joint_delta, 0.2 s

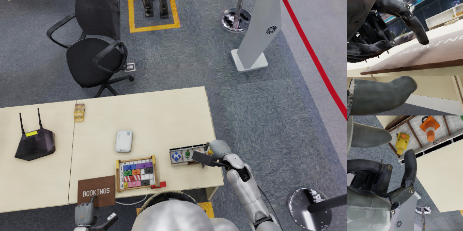R joints -14 -15 20 -101 44 35 20, 413 -175 158, -14 31 -94, 91 42 0, 21, tips -44 150 33, -12 170 84, -19 120 31, -40 123 35, -59 115 34. L joints 20 11 9 -67 -64 38 -22, 239 388 5, 51 3 -86, -86 -7 -51, 49, tips 44 -116 95, 41 -169 121, 16 -111 61, -1 -116 67, -23 -112 66. Camera 35 -6 1305, 46 -1 -89, -6 -100 -2

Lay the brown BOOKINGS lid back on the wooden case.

R500500500500500500500503i500500500 L494500501488493493512498t500500499i500500500m500500500
